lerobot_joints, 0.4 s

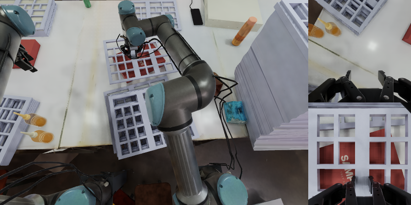R joints 106 -35 46 -101 -90 6, 762 83 78, 0 1 -100, -18 98 1, 33. L joints 101 -72 81 -99 -90 75, 578 533 250, 0 0 -100, 89 45 0, 68. Camera 133 19 804, 37 -6 -93, -7 -100 4
{"right_j1.pos": 106.3, "right_j2.pos": -35.0, "right_j3.pos": 45.6, "right_j4.pos": -100.6, "right_j5.pos": -89.9, "right_j6.pos": 6.2, "right_grip.pos": 37, "left_j1.pos": 101.1, "left_j2.pos": -72.3, "left_j3.pos": 80.8, "left_j4.pos": -98.5, "left_j5.pos": -90.0, "left_j6.pos": 74.8, "left_grip.pos": 78}

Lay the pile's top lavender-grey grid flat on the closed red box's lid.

{"right_j1.pos": 106.4, "right_j2.pos": -34.4, "right_j3.pos": 46.5, "right_j4.pos": -102.4, "right_j5.pos": -90.0, "right_j6.pos": 6.1, "right_grip.pos": 0, "left_j1.pos": 101.1, "left_j2.pos": -72.3, "left_j3.pos": 80.8, "left_j4.pos": -98.5, "left_j5.pos": -90.0, "left_j6.pos": 74.8, "left_grip.pos": 78}
